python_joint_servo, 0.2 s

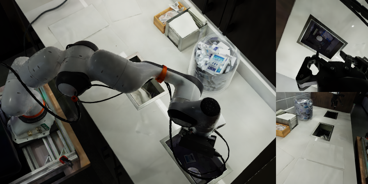R joints -34 40 -14 -76 11 115 -87, 530 -508 111, 0 1 -100, -61 79 0, 87. Camera 68 -825 1484, 24 41 -88, 86 -50 0
arm.servo_j([-0.587, 0.702, -0.250, -1.326, 0.197, 2.010, -1.527])
arm.gripper.move(0.087)

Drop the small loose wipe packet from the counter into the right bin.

arm.servo_j([-0.589, 0.712, -0.250, -1.307, 0.198, 2.003, -1.525])
arm.gripper.move(0.088)
